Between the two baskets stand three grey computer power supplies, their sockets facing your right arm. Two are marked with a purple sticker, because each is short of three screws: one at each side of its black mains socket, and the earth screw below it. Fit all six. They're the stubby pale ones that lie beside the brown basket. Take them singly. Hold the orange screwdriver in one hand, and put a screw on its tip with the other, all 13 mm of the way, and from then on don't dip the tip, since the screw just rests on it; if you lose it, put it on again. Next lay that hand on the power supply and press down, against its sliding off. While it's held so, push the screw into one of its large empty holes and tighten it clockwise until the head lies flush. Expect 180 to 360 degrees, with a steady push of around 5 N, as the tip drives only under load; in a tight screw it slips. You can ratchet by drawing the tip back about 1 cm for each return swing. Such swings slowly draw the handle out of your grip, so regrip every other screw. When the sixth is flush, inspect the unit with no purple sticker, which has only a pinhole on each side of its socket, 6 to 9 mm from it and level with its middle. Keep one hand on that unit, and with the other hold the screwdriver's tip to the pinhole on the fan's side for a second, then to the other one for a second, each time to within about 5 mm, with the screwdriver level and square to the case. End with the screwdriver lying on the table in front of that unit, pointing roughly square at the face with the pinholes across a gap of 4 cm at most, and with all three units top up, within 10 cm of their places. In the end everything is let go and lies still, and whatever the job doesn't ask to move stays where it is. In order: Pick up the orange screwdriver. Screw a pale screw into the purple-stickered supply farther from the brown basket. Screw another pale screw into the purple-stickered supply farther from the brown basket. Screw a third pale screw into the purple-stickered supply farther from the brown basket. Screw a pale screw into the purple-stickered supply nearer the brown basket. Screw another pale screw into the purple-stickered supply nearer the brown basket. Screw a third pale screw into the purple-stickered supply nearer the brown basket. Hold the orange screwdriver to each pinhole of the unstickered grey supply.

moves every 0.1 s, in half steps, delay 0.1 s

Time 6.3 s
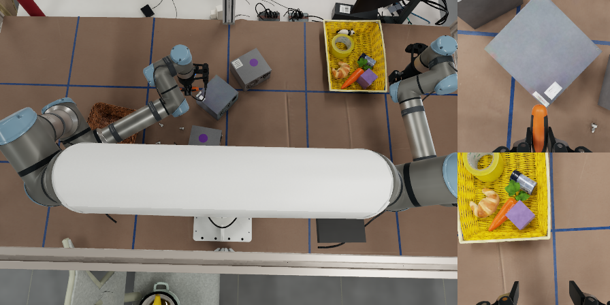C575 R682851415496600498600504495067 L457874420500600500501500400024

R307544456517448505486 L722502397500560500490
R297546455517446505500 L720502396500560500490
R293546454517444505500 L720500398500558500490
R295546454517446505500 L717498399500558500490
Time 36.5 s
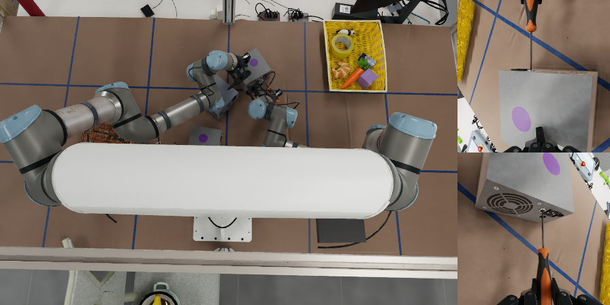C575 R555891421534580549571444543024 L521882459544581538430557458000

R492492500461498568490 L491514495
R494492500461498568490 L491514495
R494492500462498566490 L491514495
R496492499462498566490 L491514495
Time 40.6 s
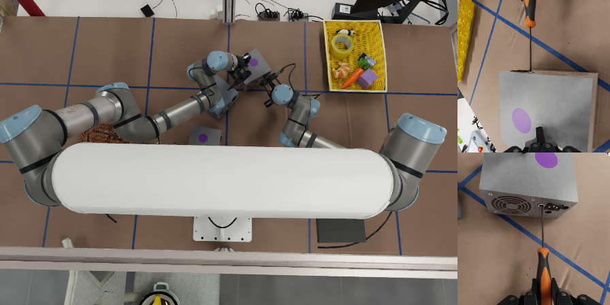C575 R556891419515591539580466549024 L521882458544581538430557458000

R492492498550496421490 L491514495
R492494498550496421490 L491514495
R492494498550498421490 L491514495
R492494498548498420490 L491514495
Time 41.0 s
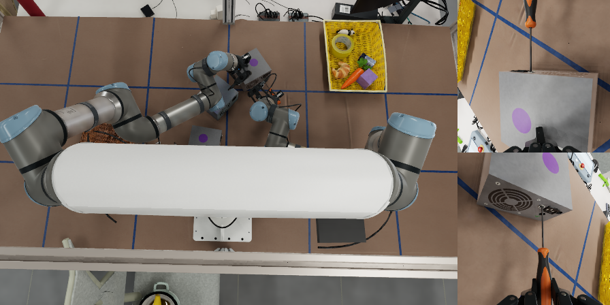C575 R556890419542571556563433539024 L521882458544581538430557458000

R493496502545498426490 L491514495
R494498507541496431490 L491514495
R492498512529498450490 L491514495
R491500518520500468490 L491514495
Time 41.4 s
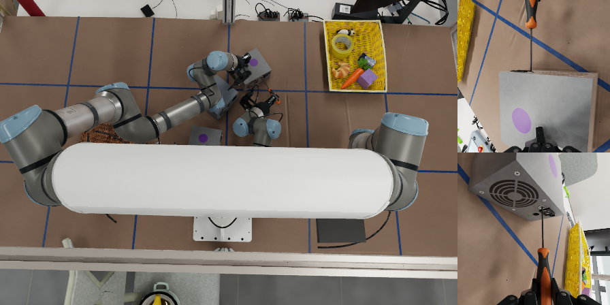C575 R556890419558547566541413526024 L521882458544581538430557458000

R492500514507502490490 L491514495
R493500510498502506490 L491514495
R492500506487502521490 L491514495
R493500504479502536490 L491514495
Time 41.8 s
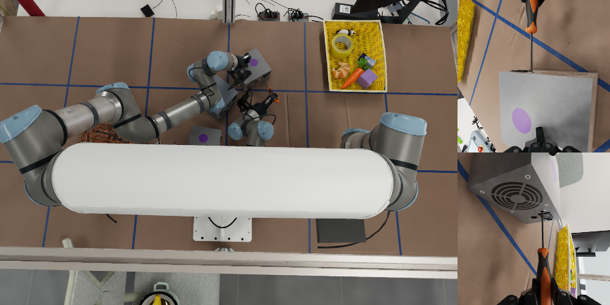C575 R555890421562539568534409522024 L521882458544581538430557458000

R491496502468498551490 L491514495
R487494502462496564490 L491514495
R489494501459496569490 L491514495
R489494501458496571490 L491514495
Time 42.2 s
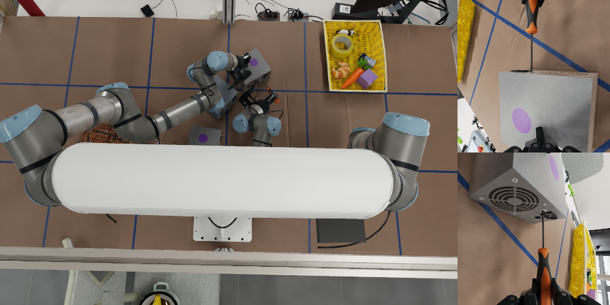C575 R555890421553558562550420532024 L521882458544581538430557458000

R489494501461496570490 L491514495
R489492501461498570490 L491514495
R491492502461498568490 L491514495
R491492502461498568490 L491514495
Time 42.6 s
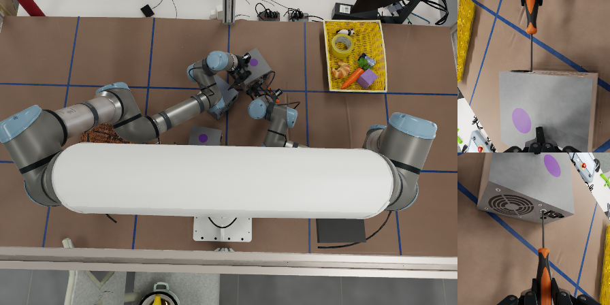C575 R554891421533580550570444544024 L521882458544581538430557458000

R494492500461498568490 L491514495
R494492500461498568490 L491514495
R496492501462498566490 L491514495
R498492501462498566490 L491514495
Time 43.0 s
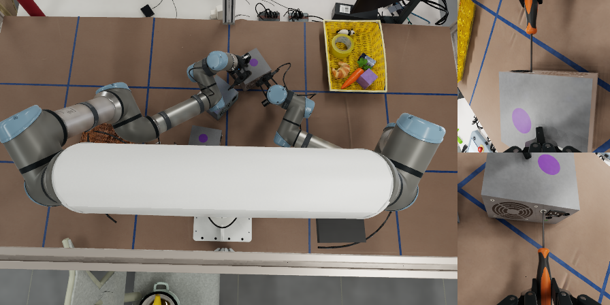C575 R554891421508593535582474551024 L521882458544581538430557458000

R498494499460498565490 L491514495
R498492499460500565490 L491514495
R501494498460500565490 L491514495
R502494499460500565490 L491514495
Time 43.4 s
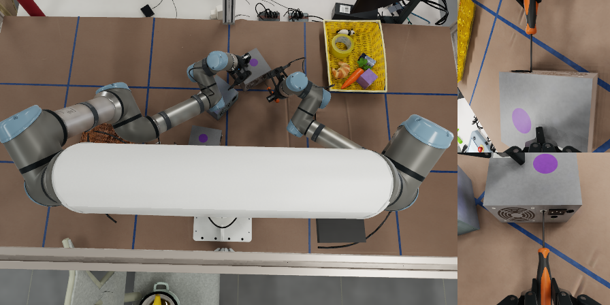C575 R553891420482597519585506553024 L521882458544581538430557458000

R503494497460498565490 L491514495
R506494495460498563490 L491514495
R505494497464498560490 L491514495
R504496499465498554490 L491514495
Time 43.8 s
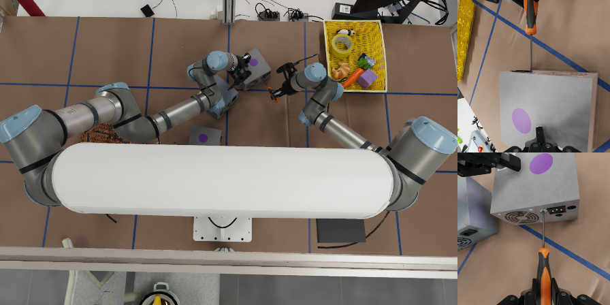C575 R553890420453588501578541548024 L521882458544581538430557458000

R499498502477500537490 L491514495
R497500503488502519490 L491514495
R497500503495502509490 L491514495
R497500503 L491514495
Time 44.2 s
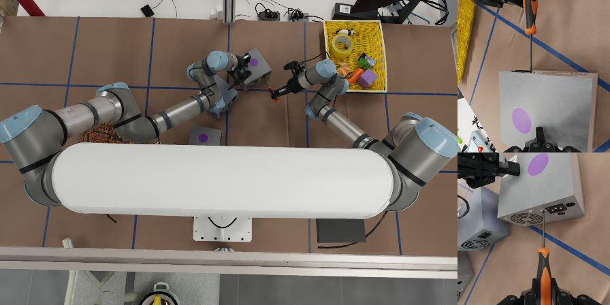C575 R553890420441580494571555544024 L521882458544581538430557458000

R497500503 L491514495
R497500503 L491514495
R497500503 L491514495
R497500503 L491514495
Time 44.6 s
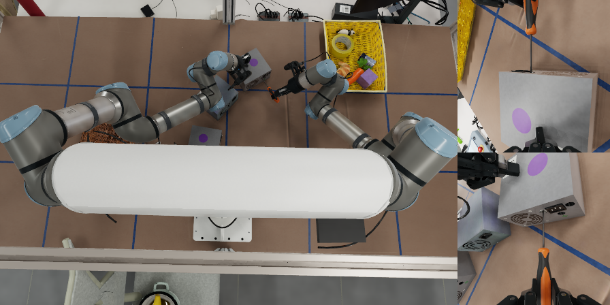C575 R553890420440580494570556543024 L521882458544581538430557458000

R497500503 L491514495
R499500504 L491514495
R499500504 L491514495
R497500503 L491514495
R497500503 L491514495
R497500503 L491514495
R497500503 L491514495
R508500486 L491510495
R517500470 L491504495
R524498455503500497490 L482490491497498503500
R530496442504498495490 L473474486494496505500
R521490442511494484490 L437464465491492508527
R512484445518490474490 L406454445489488509527
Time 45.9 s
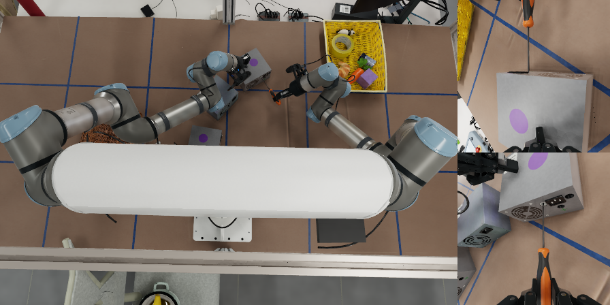C575 R555890416441581495571555544024 L520882457542583537429556457000

R501478448525488466490 L359464421483484514527
R496474451531486459490 L322476397478480517526
R493472454531484457490 L306486387476478518510
R492470456533484458490 L301490383474478517500
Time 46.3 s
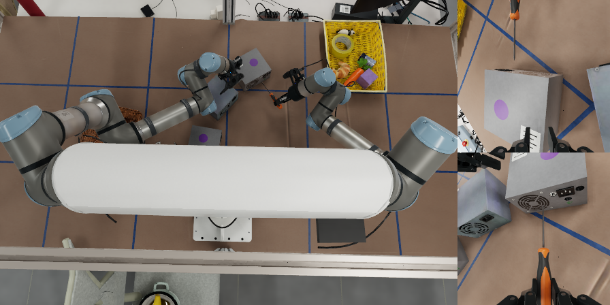C575 R556888410451587501575541552024 L506878448536587534429549449027

R492470456531484457490 L302492385476478518500
R492472456531484457490 L306492387476478518500
R490472455531486457490 L308498387476478518500
R490472457531486457490 L310502388476478518500
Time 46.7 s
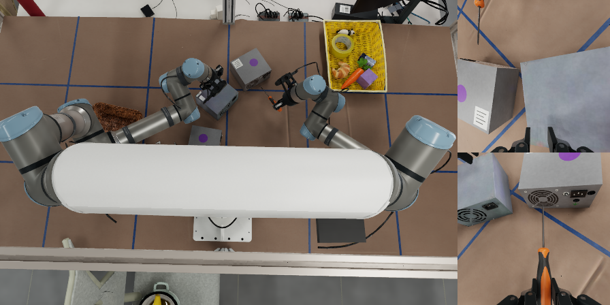C575 R554884405469594512577517562024 L480878431525593526431536437027

R490470457533486460490 L312512388476478518500
R490470457533486460490 L311522390476478518500
R492474464530486461490 L313534391476478518500
R493478469527486464490 L315542391477478516500
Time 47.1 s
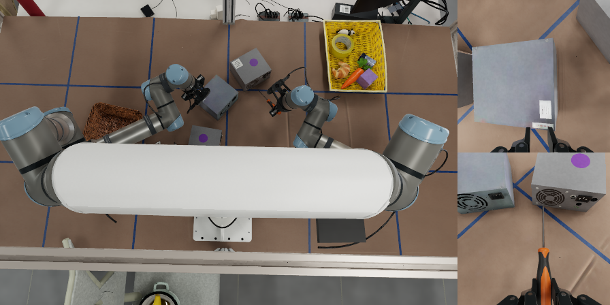C575 R553881401483596522575498566024 L461879419517597519434526429027

R494484477518490474490 L316546389477478516500
R492490483511494484490 L319548386477478516500
R495494488504498493490 L320546389477478516500
R496498493 L324544390477480516500
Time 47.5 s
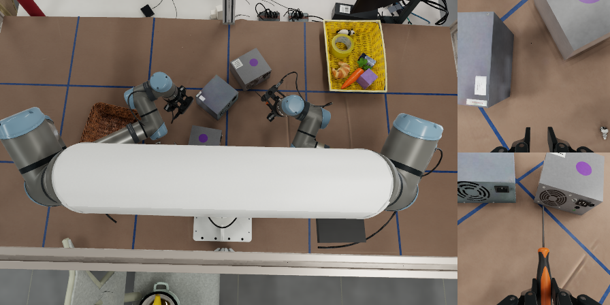C575 R552879398493595530571483569024 L439885406509599511440514421027

R497498495 L341542401479482515500
L359540413481484513500
L398538437486488511500
L429536458491492508500
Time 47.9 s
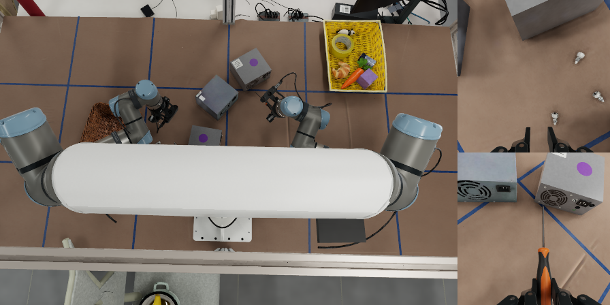C575 R552878397494595530571483569024 L419891394502600502446503416027

L463528479497496503500
L487522494
L498516501
L501510504
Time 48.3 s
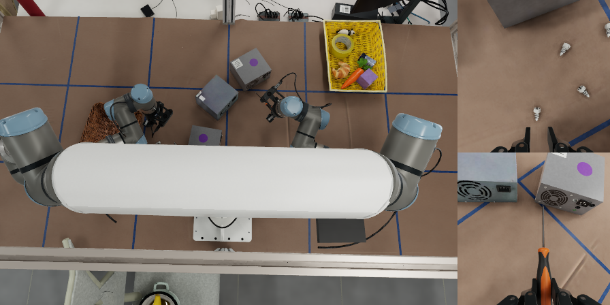C575 R552878397494595530571483569024 L414894390500600499448500415027

L501504504
L501500504
L499500504
hold
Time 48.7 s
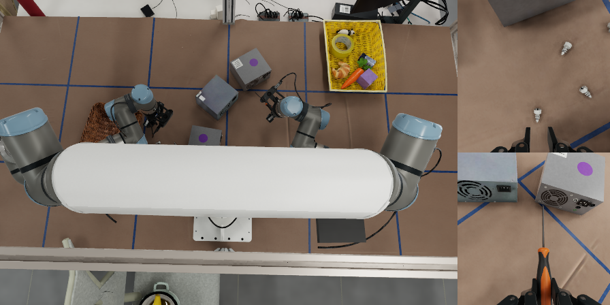C575 R551878397494595530571483569024 L414895390500600500448500415027

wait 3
R502502501509500490490 L510516495500504500500
R504502501518500480490 L520532487500508500500
R502500501527500472490 L523544484500508500500
R500498500530498469490 L523550484500508500500
R498496499532498468490 L516544488
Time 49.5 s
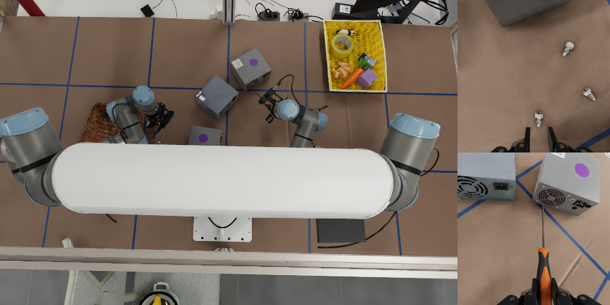C575 R552879398500593536569474567024 L415898390500600500446500416027

R498496499530498467490 L509538492
R498496499530500469490 L504528495
R498496499530500469490 L501520496
R498496499530500469490 L501512496498500499473
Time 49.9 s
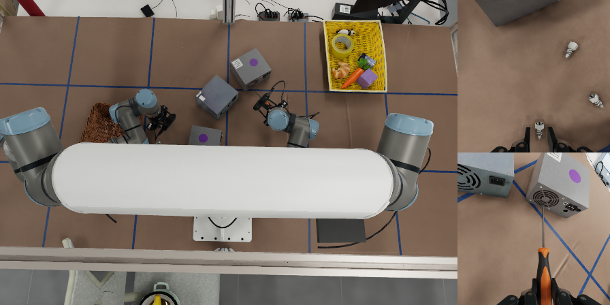C575 R552879398512587548564456563024 L416903389500600500445500417027

R498496499530500469490 L501508496498500499473
R499498498528500469490 L503506497498500499473
R499500498528500469490 L503504497
R499500498528498469490 L514478502500500500489
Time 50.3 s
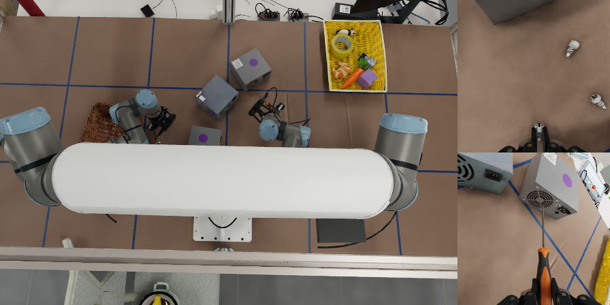C575 R552878398523578558558441556024 L416904389500600500445500417011

R498500499530498469490 L523454507500500500489
R498498499529498471490 L563430521500504500489
R498498499529500471490 L603410539500506500490
R498498499529500471490 L649406554500510500490
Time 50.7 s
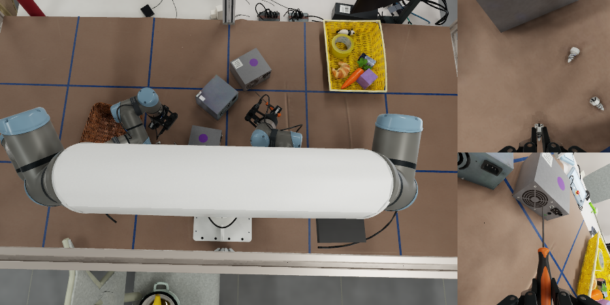C575 R552878398532567567549428549024 L420900390500600500444500417011

R499498498528500469490 L683404566500512500490
R497498497528500469490 L697406573500512500490
R497498497528498469490 L701410574500512500490
R496498499528498469490 L699412573500512500490
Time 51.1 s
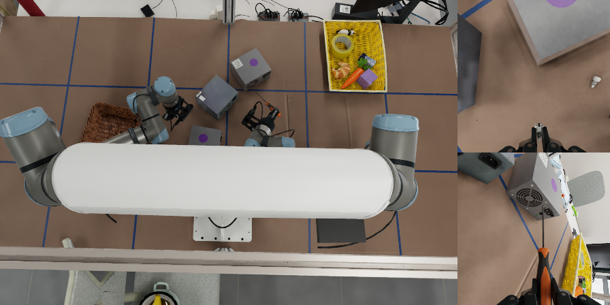C575 R553878398540554574539417539024 L440889397500600500441500419011

R496498499530498469490 L699416573500512500490
R496498499527498471490 L699428573500514500490
R496496499527500472490 L701438574500514500490
R499498498518500480490 L703460576500514500490
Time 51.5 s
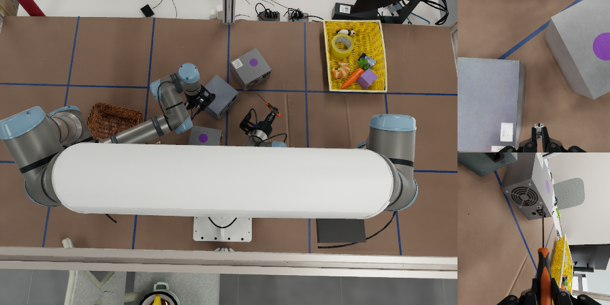C575 R553878398546539580528408529024 L464880406500600499437500423011

R499500498512500487490 L707476577500514500490
R499500498506500493490 L708490578500512500490
L711496577500514500490
L708500572500514500490
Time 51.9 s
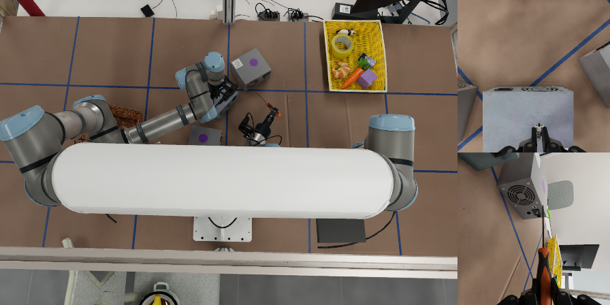C575 R553877398548531582522405523024 L492876417500600499432500427011

L702500570502514501490
L681500559502512501490
L659500547502510501490
L620500525500506500490
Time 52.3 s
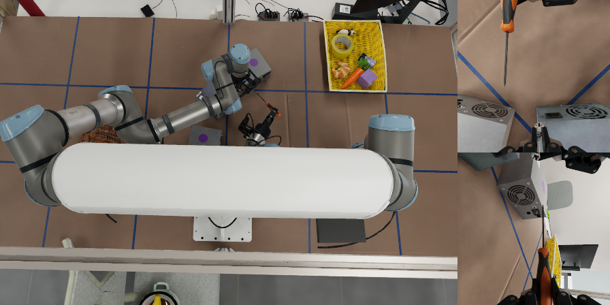C575 R553877398549530582522405523024 L513877425500600500429500430011

L588502505
L553502491
L530502484
L515502484
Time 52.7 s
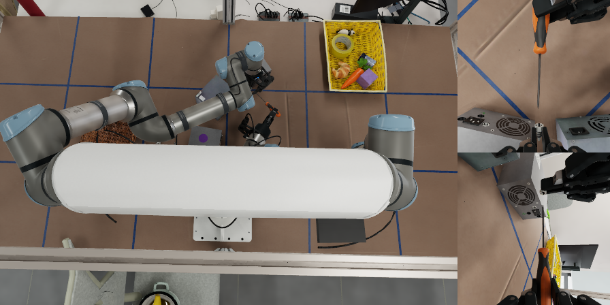C575 R552878398548530582522405523024 L524877426500600500427500431011

L508500488
L505500491
L504498495
hold
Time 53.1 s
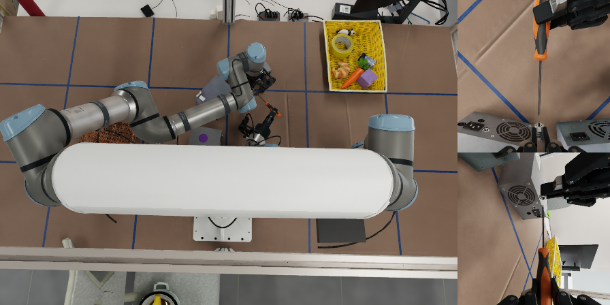C575 R552878398548531582522405523024 L526877425500600499427500431011

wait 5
L503502497
L509502492
L514502487
L517500484
L520500483
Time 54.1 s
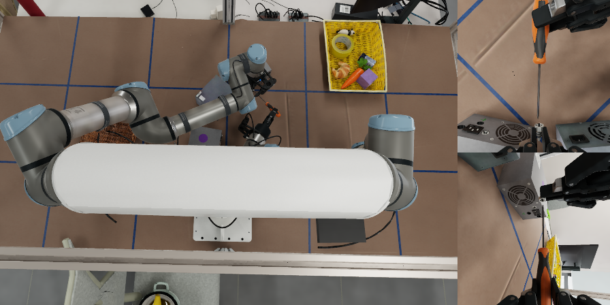C575 R552878398548531582522405523024 L526878424500600499427500431011

L522496481
L522498481
L522498483
L520498483
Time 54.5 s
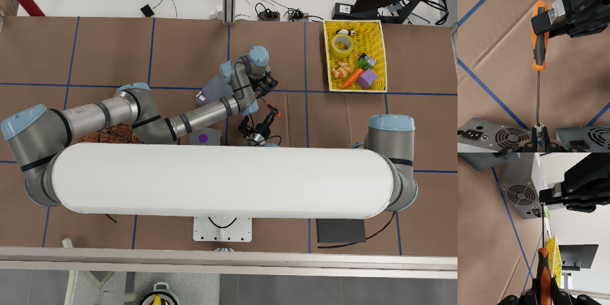C575 R553878398549531582521405523024 L528878422500600500427500431011

L519498485
L517496484
L514496489
L507496498
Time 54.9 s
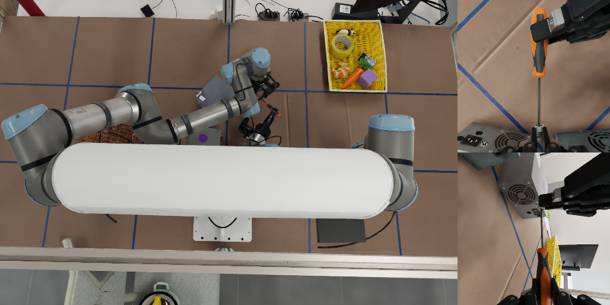C575 R553878398549531582521405523024 L529878420500600500427500431011

L507496498
L507496498
L506496500
L504496499
L504496501
L504496501
L502496501
L502496501
L502496499
L502496499
hold
L502498499
L502498499
hold
L502496499501500498516
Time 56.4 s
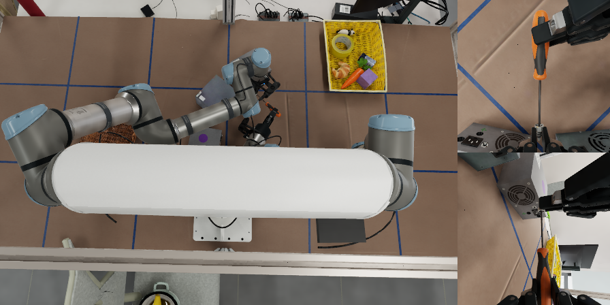C575 R553878398548531582522405523024 L530878420500600500427500431011

L502496499501500498516
L499496502501500498516
L496496505500500500516
R504504501 L478500527502502499506
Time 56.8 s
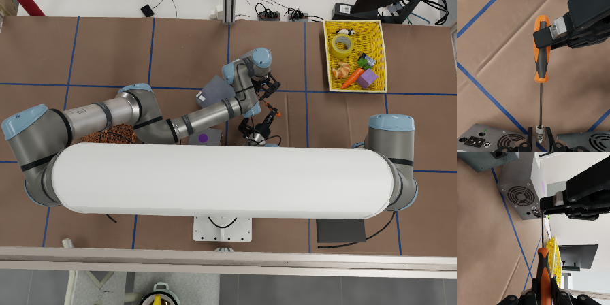C575 R552877398548531582522405523024 L531877420501600500427500431024

R507506504 L465498548506502495500
R521514521500506500490 L453500595520508483476
R535524535499512502490 L445504632531512472476
R560540559499518504490 L446508668551518455476
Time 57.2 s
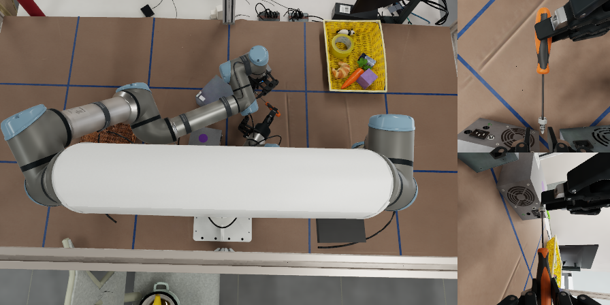C575 R553878399549531582522405522024 L528877426505600504426507433026

R577552579498524508490 L449508694564522444490
R586558592497528510490 L455510687565524442493
R590562597497530510490 L459510674562522445500
R582556591495528509490 L461514639548518458500
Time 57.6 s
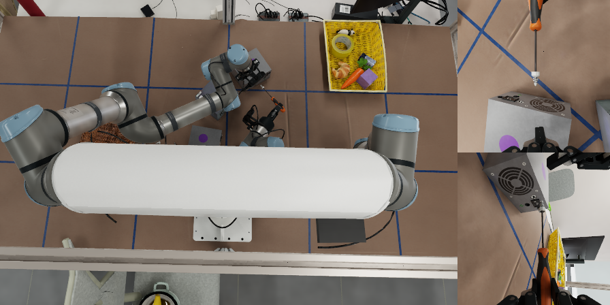C575 R561883407555533577527406521024 L525878446526594524425535444002

R571550584496524507490 L466516609537514467500
R547536568496518505490 L471520571523508480497
R524524553499510504490 L474524540514504489497
R506512535 L478522517505500497497
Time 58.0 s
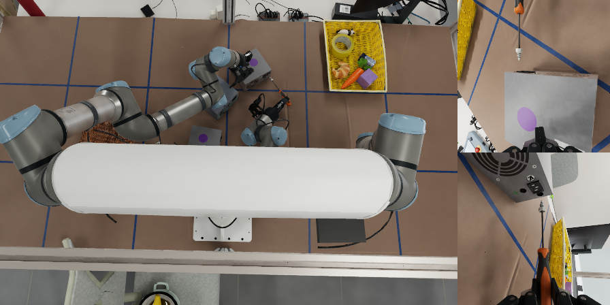C575 R569889417561536570532407519024 L522880459542583536429555456002

R496504522 L483522501
R495502511 L485520495
R496500505 L485522494
L486520492
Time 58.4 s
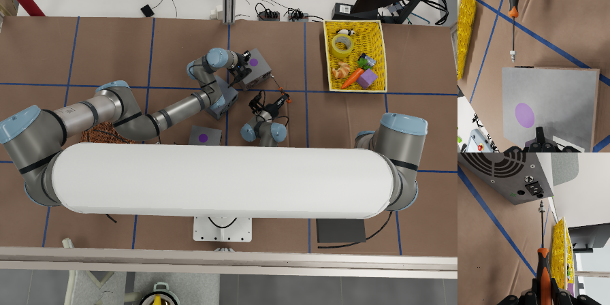C575 R569890421562536570533407518024 L521881460543582538429556457000

L489516495
L490512497
L490510499
L490510499
L490510499
L490510499
L490510499
L490510499
L492510500
L492510500
L492510500
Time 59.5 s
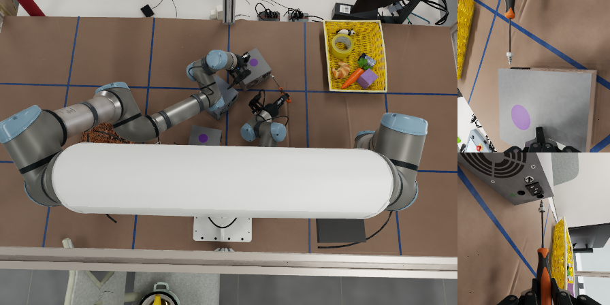C575 R569890421562536569533407519024 L520882459543582538430557457000

L492510500
L492510500
L492510500
R490502514499498498490 L490512499
R481502528 L488514499
R478502533 L491514495
R480500532 L494514492
R484500525 L494514492
R488500519 L494514492
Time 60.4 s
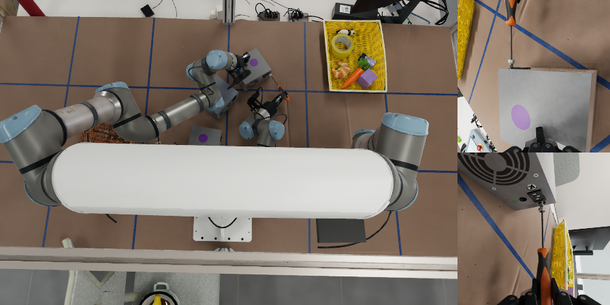C575 R567890424562536570532407519024 L520882459543582538430557457000

R487498517497500503490 L493514494
R487496515496500505490 L493514494
R489496509488500519490 L493514494
R488496505481500530490 L493514494
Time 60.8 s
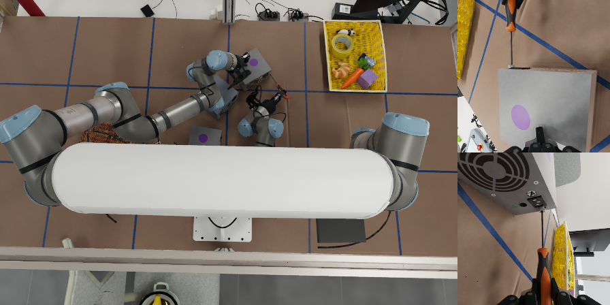C575 R566890426562537569533408520024 L520882459543582539430557457000

R487494500471498550490 L493514494
R485492500462496564490 L493514494
R487492500461496570490 L493514494
R489492501458496571490 L493514494
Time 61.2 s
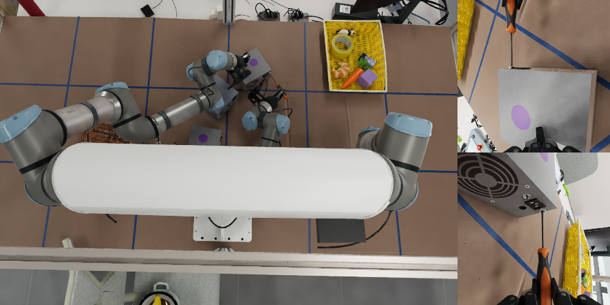C575 R565890426554555564548417530024 L520882459543582539430557457000

R489492501461496570490 L493514494
R490492499461496568490 L493514494
R492492500461498568490 L493514494
R492492500461498568490 L493514494
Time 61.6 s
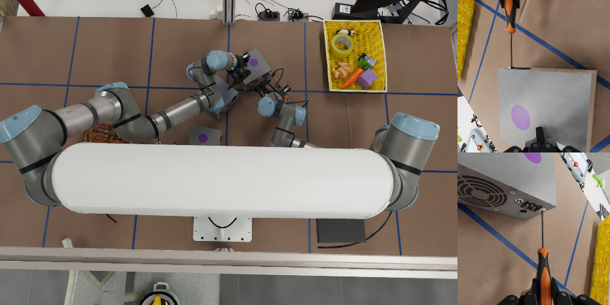C575 R565890426535578553569441542024 L520882459543582539430557457000

R492492500461498568490 L493514494
R494492500461498568490 L493514494
R494492500460498565490 L493514494
R496492499460498565490 L493514494
